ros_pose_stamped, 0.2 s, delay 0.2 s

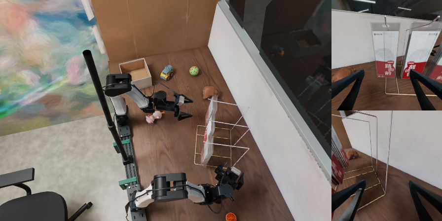R 509 -222 156, 78 60 -16, 61 -79 2, 90. L 396 143 201, 93 -36 -3, -36 -93 1, 91. Camera 101 -458 1240, 13 51 -85, 97 -24 0
right_pose: {position: {x: 0.5092, y: -0.2218, z: 0.1557}, orientation: {x: -0.720, y: -0.252, z: -0.614, w: 0.204}}
right_gripper: {position: 0.0898}
left_pose: {position: {x: 0.3957, y: 0.1425, z: 0.2012}, orientation: {x: 0.706, y: -0.128, z: 0.685, w: 0.128}}
left_gripper: {position: 0.0906}

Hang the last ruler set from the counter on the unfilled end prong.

right_pose: {position: {x: 0.5065, y: -0.2214, z: 0.1603}, orientation: {x: -0.720, y: -0.243, z: -0.612, w: 0.217}}
right_gripper: {position: 0.0910}
left_pose: {position: {x: 0.3958, y: 0.1425, z: 0.2011}, orientation: {x: 0.706, y: -0.128, z: 0.684, w: 0.128}}
left_gripper: {position: 0.0910}
